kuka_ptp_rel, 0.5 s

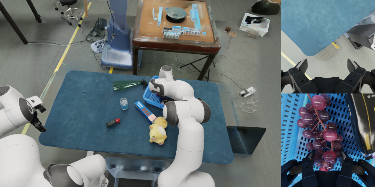R joints 3 45 5 -92 -6 136 57, 685 -165 25, -1 -1 -100, -100 2 1, 49. L joints 29 -33 21 -146 13 112 35, 225 542 309, -3 -2 -100, -62 -78 3, 85. Camera -84 -29 1194, 55 3 -84, 8 -100 2

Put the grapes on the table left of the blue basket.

R: PTP_REL {A1 -0.66, A2 -5.79, A3 1.04, A4 -1.27, A5 0.17, A6 -5.46, A7 -0.66}
R: GRIP(9.1)
